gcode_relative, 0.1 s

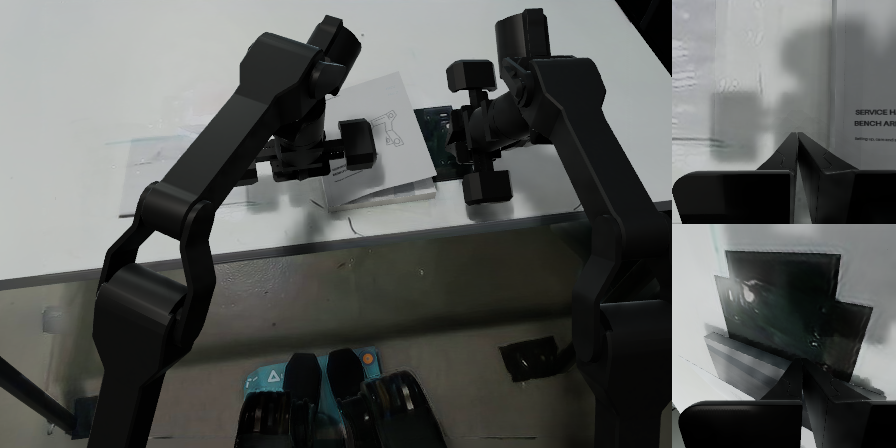R 552 -104 42, 43 33 -84, -83 -21 -51, 0. L 477 104 39, 29 7 -96, 27 -96 1, 0. Camera -13 18 622, 58 4 -81, 9 -100 2

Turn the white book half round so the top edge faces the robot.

T1 G91 G1 X0.1 Y0.6 Z-1.3 A-0.3 B0.2 C-0.1 S0.0
T2 G91 G1 X0.0 Y-0.2 Z-1.7 A0.1 B0.2 C-0.1 S0.0
